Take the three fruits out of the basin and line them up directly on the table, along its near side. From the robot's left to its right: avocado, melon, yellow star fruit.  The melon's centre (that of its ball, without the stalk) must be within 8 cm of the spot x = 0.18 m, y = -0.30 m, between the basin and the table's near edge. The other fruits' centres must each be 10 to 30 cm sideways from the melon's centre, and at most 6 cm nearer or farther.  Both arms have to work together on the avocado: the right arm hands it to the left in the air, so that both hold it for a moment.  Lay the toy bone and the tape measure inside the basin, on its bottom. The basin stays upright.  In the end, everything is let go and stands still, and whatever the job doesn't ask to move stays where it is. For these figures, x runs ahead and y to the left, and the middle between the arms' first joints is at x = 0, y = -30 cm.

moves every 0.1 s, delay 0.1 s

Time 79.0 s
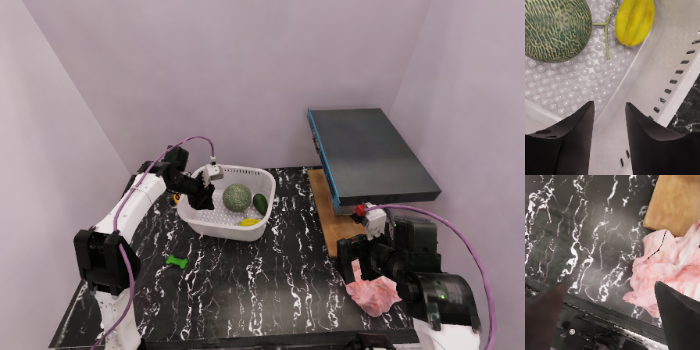C547 R553647320468567567592506538086 L457670380566572520533495406028

L518492510506512493494
L517494509505511493500
L517495507504510494500
L516495505503510494500
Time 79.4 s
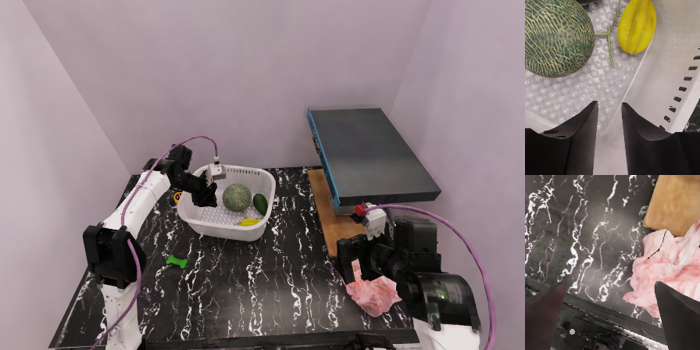C547 R553647320468567567592506538086 L460671384569570517526498403022

L515495505503509494500
L515494505503509494500
L513494503502508494500
L511493500502507494500
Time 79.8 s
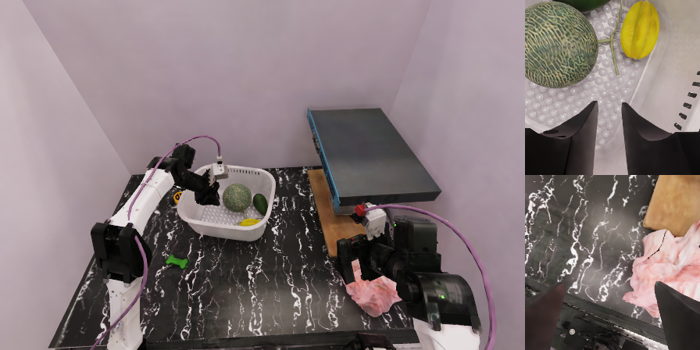C547 R553647320468567567592506538086 L462672386571569514520500402022

L510492498501506494500
L509492497501505495500
L509491498501504495500
L509492499502504495500
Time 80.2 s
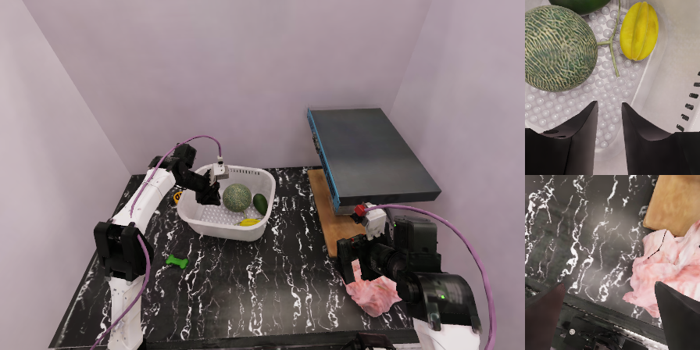C547 R553647320468567567592506538086 L462672386571569513518499402022

L508493499502503495500
L506495499501502497500
L503497500
L501498501
